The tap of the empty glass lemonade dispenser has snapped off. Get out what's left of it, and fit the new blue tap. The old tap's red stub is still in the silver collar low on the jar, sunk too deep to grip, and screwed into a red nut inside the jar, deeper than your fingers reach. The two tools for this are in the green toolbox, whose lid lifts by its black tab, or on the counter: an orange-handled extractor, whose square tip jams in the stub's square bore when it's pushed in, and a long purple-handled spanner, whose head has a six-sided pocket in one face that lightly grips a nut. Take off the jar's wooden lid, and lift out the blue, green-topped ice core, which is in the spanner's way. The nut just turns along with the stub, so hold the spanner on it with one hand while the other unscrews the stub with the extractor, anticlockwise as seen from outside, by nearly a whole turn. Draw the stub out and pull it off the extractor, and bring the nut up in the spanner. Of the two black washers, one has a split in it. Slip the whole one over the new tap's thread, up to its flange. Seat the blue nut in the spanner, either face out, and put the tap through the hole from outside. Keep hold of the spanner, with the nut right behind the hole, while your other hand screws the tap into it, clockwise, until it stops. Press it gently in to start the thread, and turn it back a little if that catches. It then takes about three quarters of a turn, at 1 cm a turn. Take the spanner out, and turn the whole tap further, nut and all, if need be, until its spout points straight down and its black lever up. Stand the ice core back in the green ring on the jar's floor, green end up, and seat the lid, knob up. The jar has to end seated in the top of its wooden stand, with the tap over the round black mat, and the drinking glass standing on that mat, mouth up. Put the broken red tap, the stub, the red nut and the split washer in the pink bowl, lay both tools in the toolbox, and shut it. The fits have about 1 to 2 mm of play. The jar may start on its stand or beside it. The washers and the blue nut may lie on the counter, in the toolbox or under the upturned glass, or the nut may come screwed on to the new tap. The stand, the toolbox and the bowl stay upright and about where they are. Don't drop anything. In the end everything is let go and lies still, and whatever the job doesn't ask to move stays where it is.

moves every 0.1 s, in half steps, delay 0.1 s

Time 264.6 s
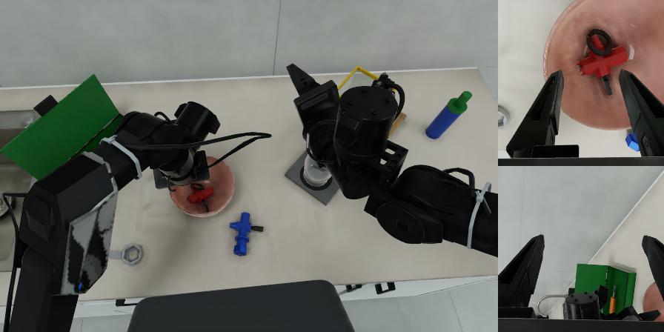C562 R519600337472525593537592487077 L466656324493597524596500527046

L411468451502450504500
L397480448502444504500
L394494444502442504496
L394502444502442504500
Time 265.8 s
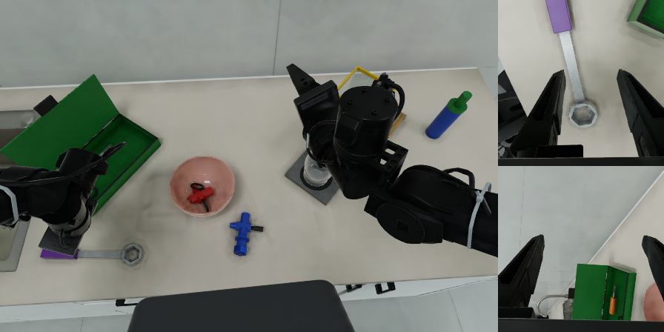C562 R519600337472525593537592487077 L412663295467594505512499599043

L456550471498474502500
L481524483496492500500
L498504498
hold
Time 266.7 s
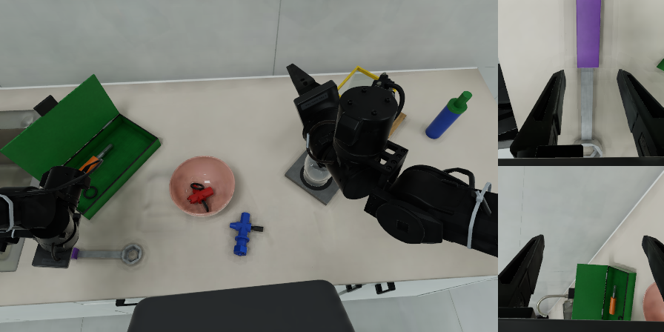C562 R519600337472525593537592487077 L406671292466594503502498600043

L486558493500500500500
L486544495
L488532495
L492520497
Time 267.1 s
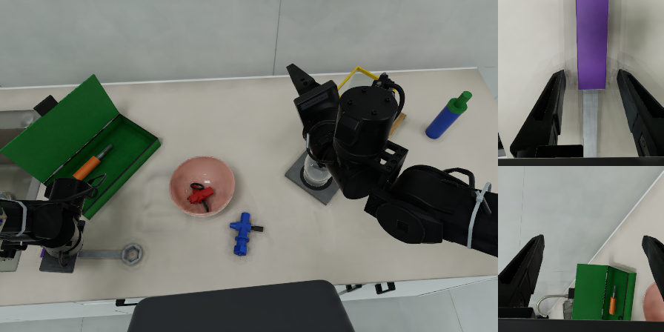C562 R519600337472525593537592487077 L404680292466594504503497600043

L494514498
L496508498498500500460
L496504500498500500460
L498504500500500500471
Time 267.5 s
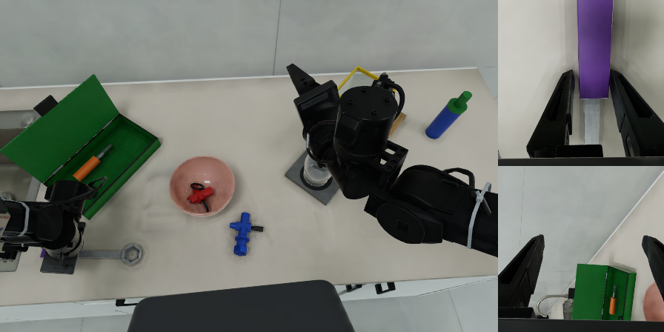C562 R519600337472525593537592487077 L403682291466594504503497600025

L498504498500500500479
L498504498500500500479
L498504500498500500479
hold
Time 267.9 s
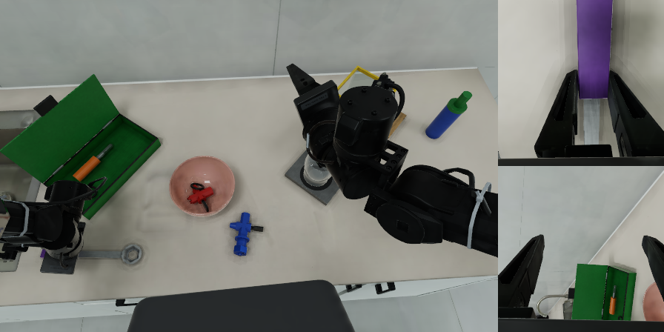C562 R519600337472525593537592487077 L403682291466594504503497600022

L498504498
L498504498
hold
L502484502500500500490
L504466504502502500490
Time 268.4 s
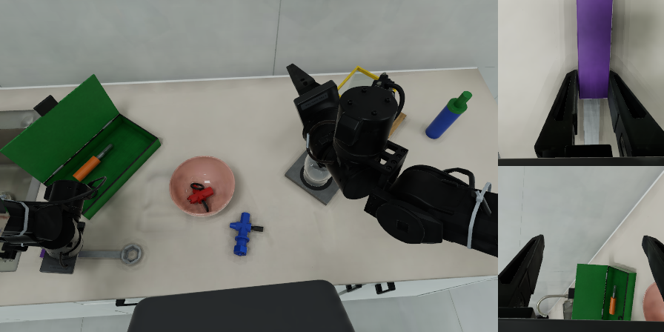C562 R519600337472525593537592487077 L403682291466594503503497600022

L510456507502512502490
L515450511506522502490
L528464504504538500490
L538474499502552500490
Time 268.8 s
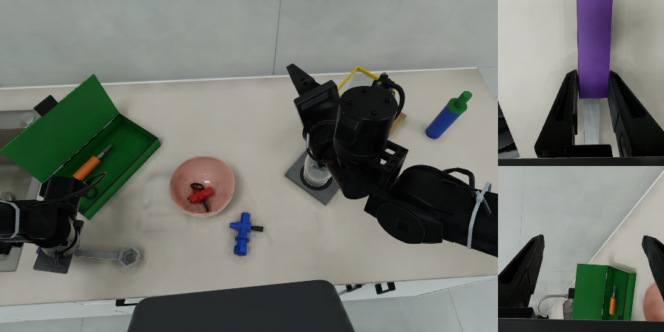C562 R519600337472525593537592487077 L404676292466594506514498599022

L548486495502562500490
L552490500504568500490
L554492500504568500490
L554494500504568500490
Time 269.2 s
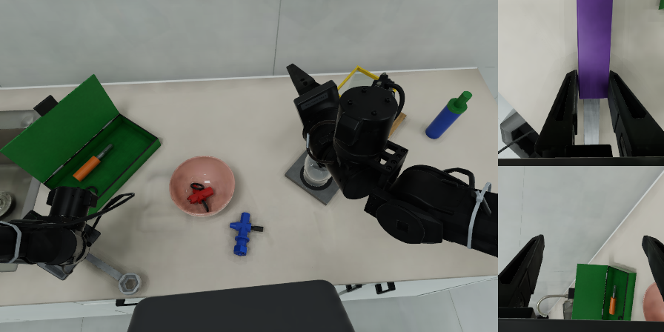C562 R519600337472525593537592487077 L413674291472594520555499583022

L554494500502568498490
L552492498502568498490
L552492500504568500490
L552492500504568500490
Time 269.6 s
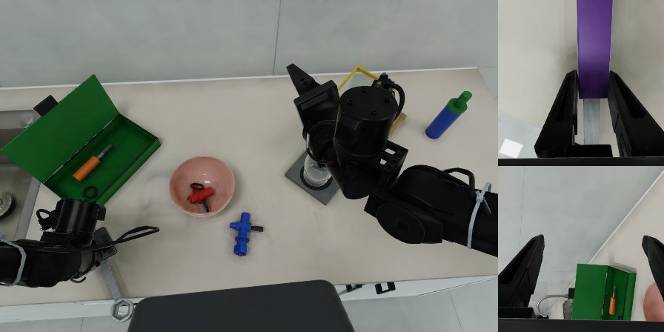C562 R519600337472525593537592487077 L422674291485594530588499547022

L554494498502570498490
L552492498504568498490
L552494498504568500490
L552494498502568500490
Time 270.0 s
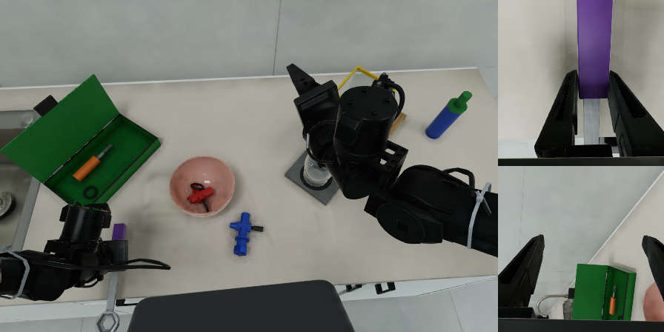C562 R519600337472525593537592487077 L434675290503594534600499492022

L554494502502568500490
L554494504502568498490
L554494502500568498490
L552496500500568500490
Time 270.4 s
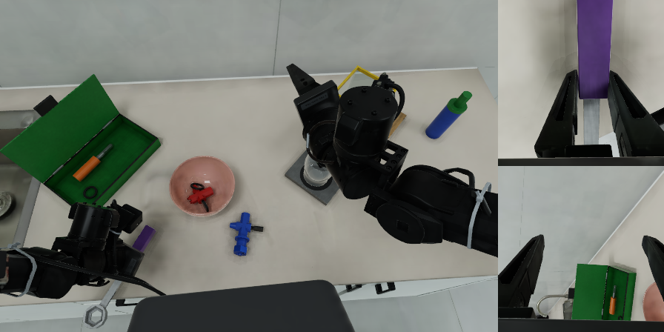C562 R519600337472525593537592487077 L442675289518594530587499450022

L552496500502568500490
L552496500502568500490
L552494498500568500490
L554494500500568500490
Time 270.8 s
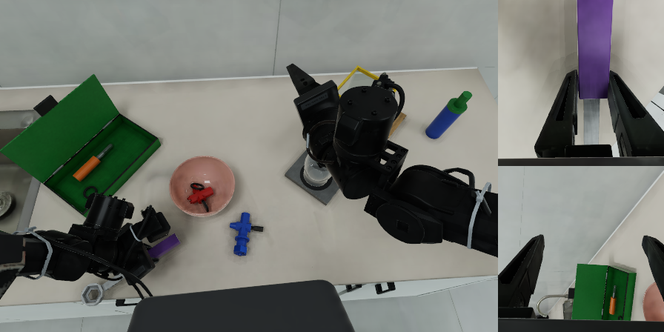C562 R519600337472525593537592487077 L453675288530594515547500412022

L552498500500564500490
L550502500500560500490
L538510499500548500490
L530516500500534500490
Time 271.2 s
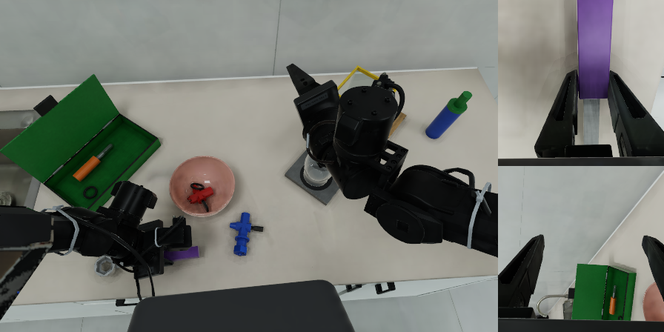C562 R519600337472525593537592487077 L461676288534594502506500400022

L518518501500516500490
L510518501502506498490
L504512498
L502508494500502500490
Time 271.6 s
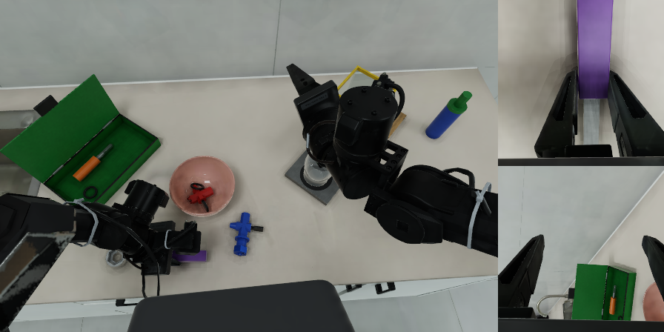C562 R519600337472525593537592487077 L463680288534594500499500400022

L502502496498502500514
L502496500500500500513
L502494500502500500511
L504494500
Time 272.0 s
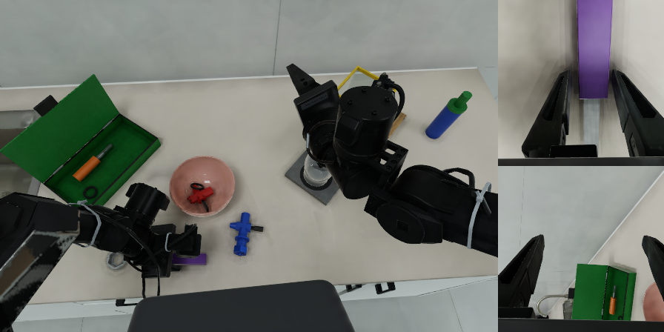C562 R519600337472525593537592487077 L463681288534594498499499400034

L504494500
L504494500
L502496500
hold
hold
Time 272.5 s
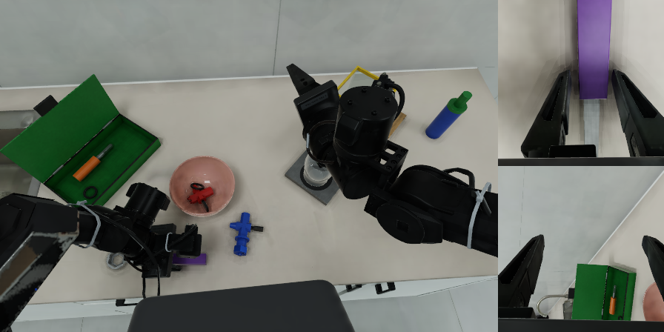C562 R519600337472525593537592487077 L463681288534594499499499400034

hold
L494482504
L485464507
L473450518504492500500
L458448527504486502500
L441450540504476504508
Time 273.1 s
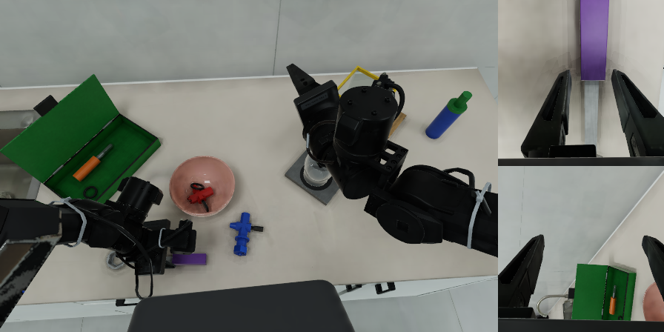C562 R519600337472525593537592487077 L460674288533594500500499400034

L430454553504470506508
L417466562503464508505
L411474570503460508500
L407484571503458508500
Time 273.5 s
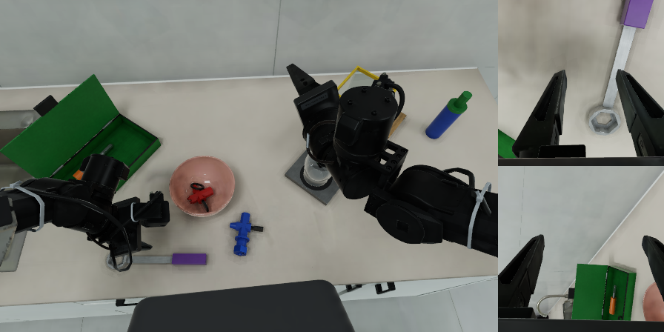C562 R519600337472525593537592487077 L445665300527596509524503403041

L405490571503458510500
L405496567501458510500
L405496569503460508500
L405500569503460508500
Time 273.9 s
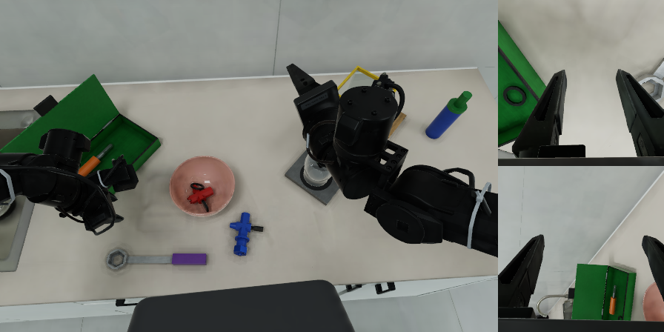C562 R519600337472525593537592487077 L429663312518597517547507412041

L403502569503458510500
L405508569503460510500
L405512569503460508500
L407524565501460508500
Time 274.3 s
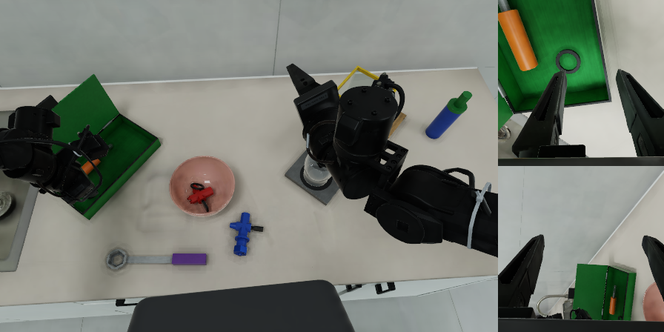C562 R519600337472525593537592487077 L410663327505597524572514431041

L409532566501462508500
L445526540502478506500
L477514514500494502500
L496502500
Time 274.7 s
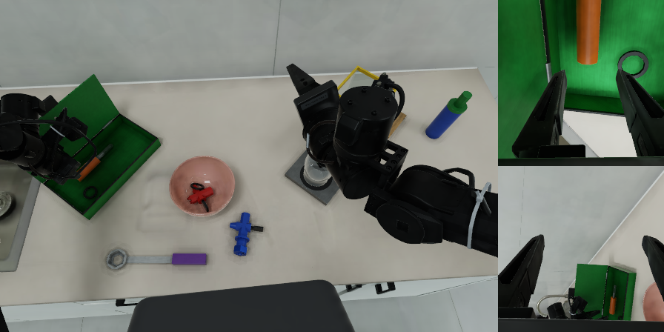C562 R519600337472525593537592487077 L398667336496597525581517444041

hold
L496504498
L496504498
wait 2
L500522504502502504500
L499544508501502508500
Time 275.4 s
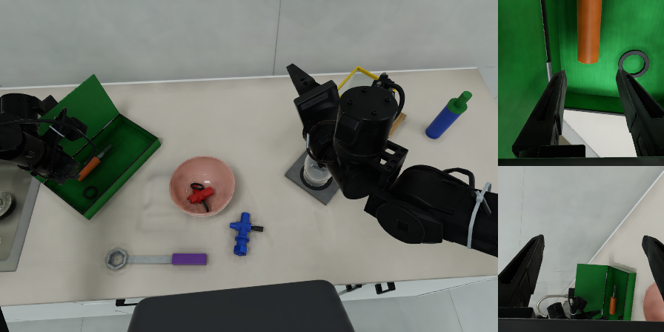C562 R519600337472525593537592487077 L398668336496596527581519444041

L499556508499502508500
L501560508
L501546508
L502534506500502502500
